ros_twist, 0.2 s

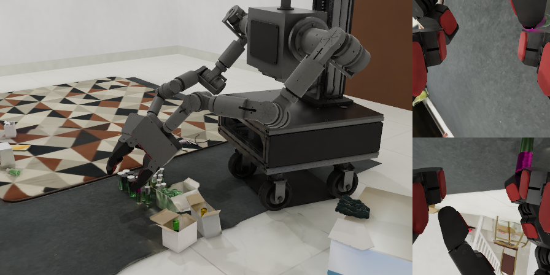R 670 -44 164, 53 65 -55, -84 49 -23, 106. L 677 -12 178, 48 -47 -74, -48 57 -67, 106. Camera 941 1679 947, -32 -88 -34, -94 34 0

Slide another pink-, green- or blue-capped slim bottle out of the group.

right_twist: {linear: {x: 0.010, y: 0.017, z: -0.023}, angular: {x: 0.00, y: 0.00, z: 0.00}}
right_gripper: {position: 0.106}
left_twist: {linear: {x: 0.012, y: 0.014, z: -0.025}, angular: {x: 0.00, y: 0.00, z: 0.00}}
left_gripper: {position: 0.106}
